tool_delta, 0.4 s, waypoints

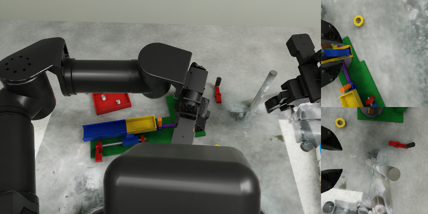R 346 621 449, -7 95 30, 98 2 17, 35. L 90 667 413, 7 98 21, -96 0 28, 34. Camera 833, 0 81 59, 100 0 0

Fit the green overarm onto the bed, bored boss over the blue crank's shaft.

R500500500500500500501 L505501528500501500501
